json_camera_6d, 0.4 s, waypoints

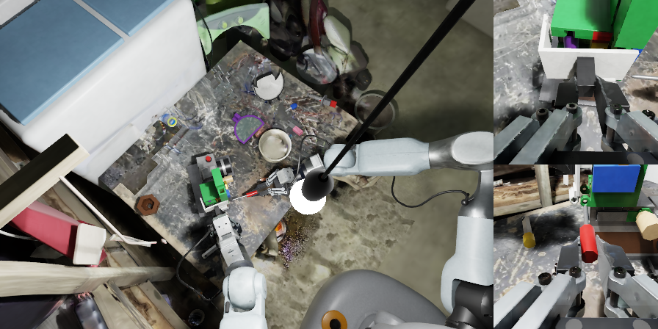R 20 95 1013, -92 37 16, -30 -90 32, 13. L -90 146 965, -30 -48 82, 93 -36 12, 14. Camera 1099, 0 -33 -94
{"right": {"position": [0.020, 0.095, 1.013], "rotation": [-0.257, -0.249, -0.934, -0.303, -0.897, 0.323], "gripper": 0.013}, "left": {"position": [-0.090, 0.146, 0.965], "rotation": [-0.235, -0.800, -0.552, 0.926, -0.357, 0.124], "gripper": 0.014}}

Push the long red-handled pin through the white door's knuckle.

{"right": {"position": [0.021, 0.095, 1.012], "rotation": [-0.258, -0.251, -0.933, -0.302, -0.897, 0.324], "gripper": 0.000}, "left": {"position": [-0.090, 0.140, 0.967], "rotation": [-0.233, -0.796, -0.558, 0.926, -0.357, 0.122], "gripper": 0.000}}
